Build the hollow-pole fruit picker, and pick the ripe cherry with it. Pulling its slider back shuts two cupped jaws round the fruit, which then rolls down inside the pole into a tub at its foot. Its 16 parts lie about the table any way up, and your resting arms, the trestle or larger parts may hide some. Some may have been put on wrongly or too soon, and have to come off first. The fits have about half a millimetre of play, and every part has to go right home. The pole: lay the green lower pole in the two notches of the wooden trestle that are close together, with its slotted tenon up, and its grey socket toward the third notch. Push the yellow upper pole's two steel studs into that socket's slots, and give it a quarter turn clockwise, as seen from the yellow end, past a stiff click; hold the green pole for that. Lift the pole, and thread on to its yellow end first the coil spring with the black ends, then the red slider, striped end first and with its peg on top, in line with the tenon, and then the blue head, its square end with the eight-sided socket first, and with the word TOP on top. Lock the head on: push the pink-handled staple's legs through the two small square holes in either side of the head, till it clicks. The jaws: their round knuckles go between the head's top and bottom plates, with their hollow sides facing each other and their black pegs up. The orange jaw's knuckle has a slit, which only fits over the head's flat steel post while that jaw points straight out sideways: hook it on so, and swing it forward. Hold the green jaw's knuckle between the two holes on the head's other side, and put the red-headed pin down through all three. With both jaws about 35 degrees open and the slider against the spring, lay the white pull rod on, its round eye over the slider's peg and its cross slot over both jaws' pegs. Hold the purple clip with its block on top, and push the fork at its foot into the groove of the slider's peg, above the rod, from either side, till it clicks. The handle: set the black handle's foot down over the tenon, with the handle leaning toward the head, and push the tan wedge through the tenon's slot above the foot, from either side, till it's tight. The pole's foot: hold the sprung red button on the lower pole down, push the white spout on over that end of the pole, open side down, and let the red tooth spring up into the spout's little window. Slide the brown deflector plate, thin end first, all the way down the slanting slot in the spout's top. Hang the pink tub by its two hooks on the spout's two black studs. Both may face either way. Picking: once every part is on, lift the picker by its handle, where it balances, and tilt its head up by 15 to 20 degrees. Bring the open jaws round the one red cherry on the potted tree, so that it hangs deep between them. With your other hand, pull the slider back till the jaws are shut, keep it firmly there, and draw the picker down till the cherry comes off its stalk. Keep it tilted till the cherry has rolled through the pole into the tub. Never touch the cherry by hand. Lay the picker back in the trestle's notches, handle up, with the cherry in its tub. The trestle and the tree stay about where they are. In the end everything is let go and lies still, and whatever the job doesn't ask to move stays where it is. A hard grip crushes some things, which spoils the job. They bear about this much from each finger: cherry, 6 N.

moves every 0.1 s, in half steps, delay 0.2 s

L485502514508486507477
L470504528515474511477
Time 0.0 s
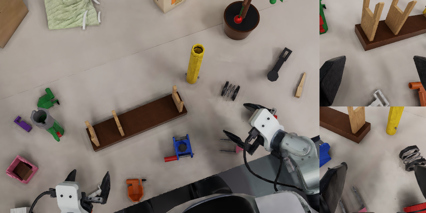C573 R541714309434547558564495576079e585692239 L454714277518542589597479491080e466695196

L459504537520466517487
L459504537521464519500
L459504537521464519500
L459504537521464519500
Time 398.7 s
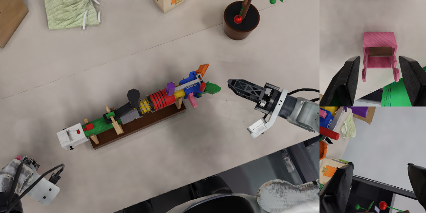C573 R533682320410508544480405476064e589647267 L415721276476596515443499418045e438653236

L492514504
L492510504
L494504504
L495500503
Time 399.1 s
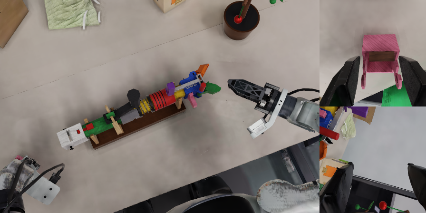C573 R533682320410508544480405476064e589647267 L414724276476596515443499418045e438653237

hold
hold
L498500499500500500460
L498500499500500500460
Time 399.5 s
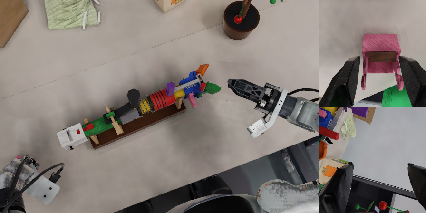C573 R533682320410508544480405476064e589647267 L414724276476596516443499418045e438654238

L498500499500500500471
L500500500500500500474
L500500500500500500474
L500500500500500500474
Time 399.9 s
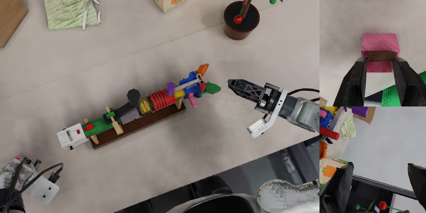C573 R533682320410508544480405476064e589647267 L413724276476596516443499418027e438653236

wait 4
L521460488
L540420475
L564402479501494496490
L580408488498490493490
L577432510497478489490
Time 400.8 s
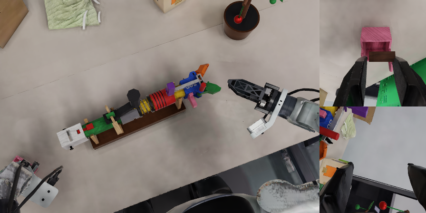C573 R533682320410508544480405476064e589647267 L417712273473595516446500416027e438650231

L570450531501466485490
L562468541501458484490
L559468544504456482490
L555470545502456482490
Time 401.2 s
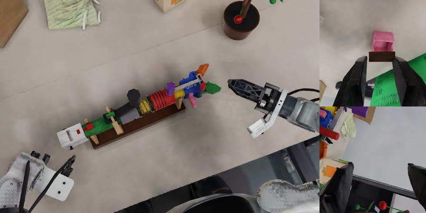C573 R533682320410508544480405476064e589647267 L428702276477597511462501408027e439648229

L553472544502454482490
L552472546504454482490
L548470545504452482490
L548470547504454482490
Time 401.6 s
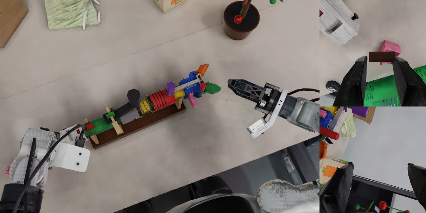C573 R533682320410508544480405476064e589647267 L437698284483598505486503401027e440645237

L548470547504454482490
L532478531504468489490
L529480528504472489490
L527480528504474489490
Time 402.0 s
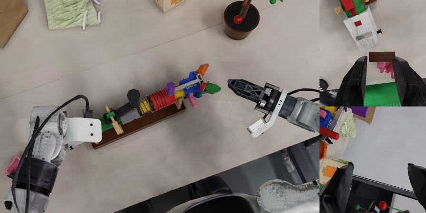C573 R533682320410508544480405476064e589647267 L445695292490599502511503401027e443643246

L530480531504474489490
L520484523502480492490
L517486520502482492490
L515490519502486492490
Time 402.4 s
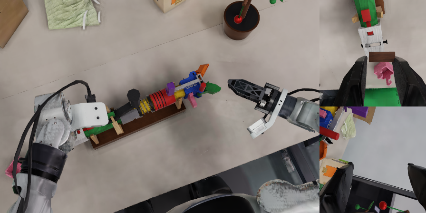C573 R533682320410508544480405476064e589647267 L448693296494600501525502403027e446642251

L515492519502486492490
L513492517502486492490e517488514
L513492517502486492490e517486514
L512492516502486494490
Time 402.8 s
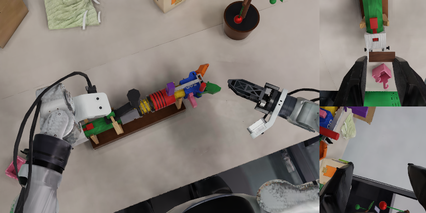C573 R533682320410508544480405476064e589647267 L451692299497600500532501405027e448642254

L508496513502488494490
L506494508501492496490
L503494505
L503494503
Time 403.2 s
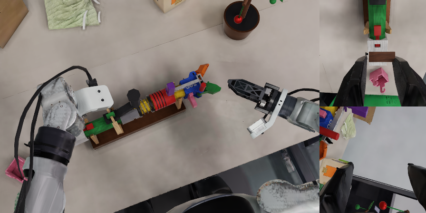C573 R533682320410508544480405476064e589647267 L452692301500600500538500408027e450641256

L501496503
L504496501
L502496501
L502496501
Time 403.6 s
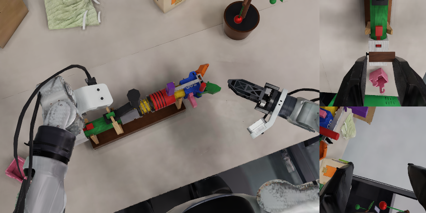C573 R533682320410508544480405476064e589647267 L452692302500600500539500408027e450641257

L501496503
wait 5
L502504501500500500508
L506506502
L502510501
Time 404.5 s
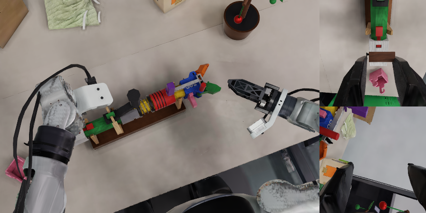C573 R533682320410508544480405476064e589647267 L452691302500600501539501408028e450641257

L499516497
L495518496
L492518493
L493514496
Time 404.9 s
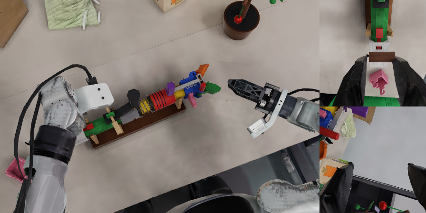C573 R533682320410508544480405476064e589647267 L452693302500600501539501408028e450641257

L495512496
L497510497
L495510496e503494499
L496510494e503494499
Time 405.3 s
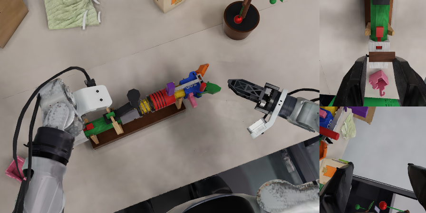C573 R533682320410508544480405476064e589647267 L452694302501600501539501408028e449641256

L496510494
L497510495
L497510497
L494514494
